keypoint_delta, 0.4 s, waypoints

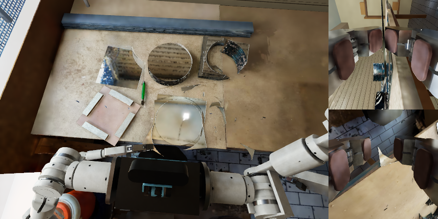R 578 964 -31, -41 88 24, -74 -48 48, 51. L -62 1069 104, 99 -1 13, 1 100 3, 16. Camera 1088, 1 95 31, 100 -1 0

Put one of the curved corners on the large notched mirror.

R500500500497498502504502498 L500474500499495500499504500
